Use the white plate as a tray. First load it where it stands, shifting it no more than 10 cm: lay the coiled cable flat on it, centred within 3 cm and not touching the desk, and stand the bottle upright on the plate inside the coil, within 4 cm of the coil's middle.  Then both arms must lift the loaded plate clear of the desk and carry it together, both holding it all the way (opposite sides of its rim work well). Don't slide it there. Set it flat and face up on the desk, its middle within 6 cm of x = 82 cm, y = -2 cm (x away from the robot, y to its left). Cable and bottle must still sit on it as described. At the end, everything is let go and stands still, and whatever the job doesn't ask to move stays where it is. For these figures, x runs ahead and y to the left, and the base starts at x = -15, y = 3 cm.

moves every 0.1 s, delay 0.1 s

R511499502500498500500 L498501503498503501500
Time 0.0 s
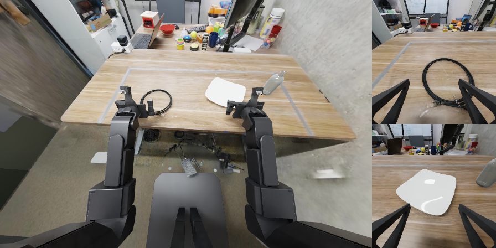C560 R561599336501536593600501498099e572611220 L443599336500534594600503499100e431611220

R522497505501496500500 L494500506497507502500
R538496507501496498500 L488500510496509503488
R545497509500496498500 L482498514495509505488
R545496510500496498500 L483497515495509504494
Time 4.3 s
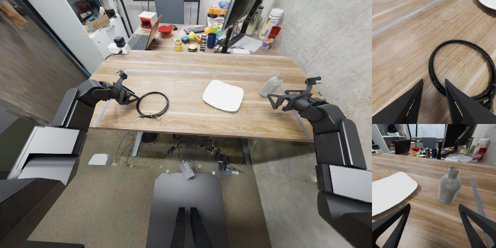C561 R613592343475535591596500526099e619586224 L434607350550570550570500429044e396580252

B515487500
B515487500
B515487500
B515487500
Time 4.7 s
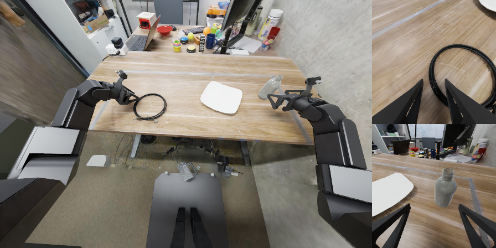C561 R613591347476535591597500526099e619585227 L434606355551570550570500429044e395579257

B515487500
B515487500
B511490500
B508493500
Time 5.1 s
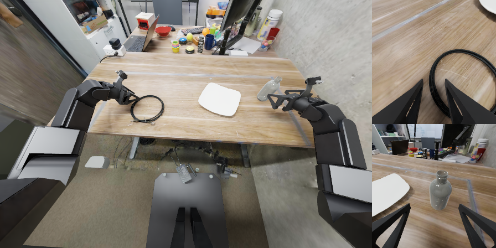C561 R612589344474535590596500528099e620583224 L433604349550570551571500430044e396577250

B505496500
hold
hold
hold
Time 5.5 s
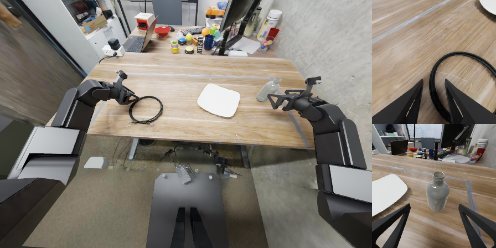C560 R612590347475534590596500527099e619584228 L433605353550570550571500429044e396578255

hold
R500502502 L501502501
R499503505 L500503501
R499504507 L499504502
R498504508 L499503502
R497507508 L499503502
R496508508 L499504502
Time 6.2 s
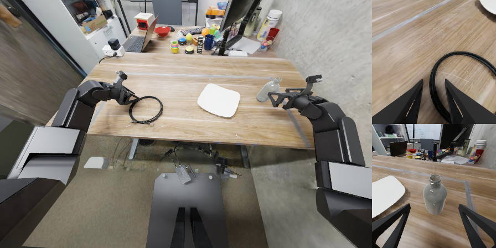C560 R613590350475533591597500526099e619584230 L433606353551570550571499429044e396578255

R496508507 L499505502
R495508507 L499504502
R496507507 L499504502
R495507508 L500504502
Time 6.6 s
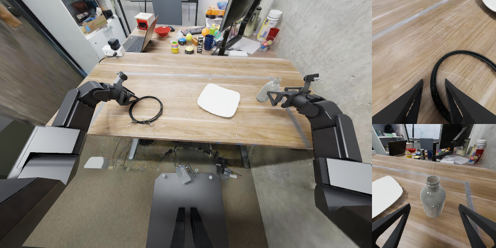C560 R614591352476534591597499526099e619584232 L432607354550570550571500430044e396578255

R495507508 L500504502
R494508508 L501504502
R494508507 L501505502
R493509507 L502505502
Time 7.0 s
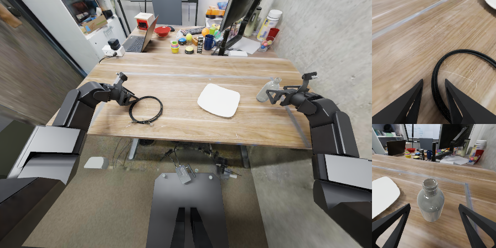C560 R614591355476534591597499526099e619583235 L432608354550570550571500430044e396578255

R492509508 L502505502
R492509508 L503504502
R492509508 L503504502
R492509507 L504505501
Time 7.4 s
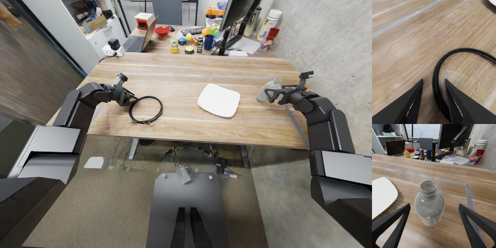C560 R614592358476534591597499526099e619583238 L431609354550571550571500430044e396578255

R491509508 L504506501
R491508508 L504506501
R492508508 L504506501
R492509507 L504506501
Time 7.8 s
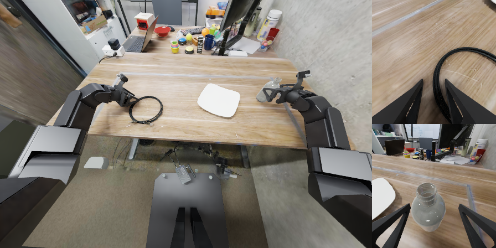C560 R613593361476534591597499526099e618583241 L431610354550571551571500430044e396578255

R492509508 L504506501
R491509508 L504506501
R491507505 L504507501
R492507502 L504509500
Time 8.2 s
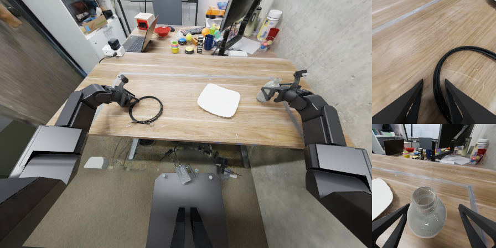C560 R613594363476534591597499526099e618583243 L431611354550571551571500430044e396578256

R492506501 L504511500
R493506501 L504512500
R493506501499499500460 L504509499499501500460
R500500500500500500460 L500500500500500500460
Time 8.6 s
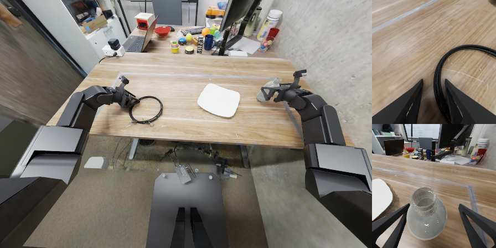C560 R612594363476534591597499526092e618583243 L431613355550570551571501429037e396578256

R500500500500500500461 L500500500500500500471
R501499500500500500481 L500501499500500500486
R501500500500500500485 L500501500500500500486
R501499500500500500485 L500501500500500500486
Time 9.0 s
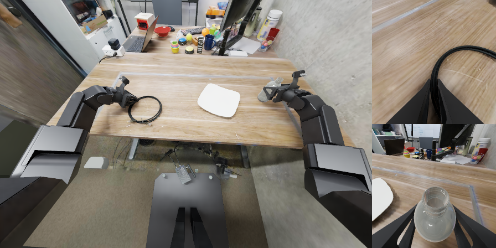C560 R612595363476534591597499526061e617583243 L432613355550570551570501429015e396578256

R501496500500500500485 L502491500
R501492500 L505480501
R500487500501499500490 L517473503
R498485499501497500490 L526468506503501500490
R498482500501496499490 L533468507503501499490
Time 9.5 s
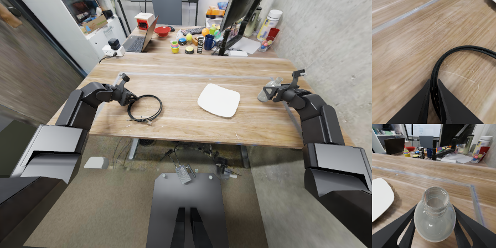C560 R611595363474535590596501527061e617583244 L433608354548572549571500430015e397578256

R499479501502495499490 L540473507503502498490
R499478500502493499490 L543479505503502499490
R499482500501493499490 L543483505502502499490
R498487499500494498490 L545485505502503499490
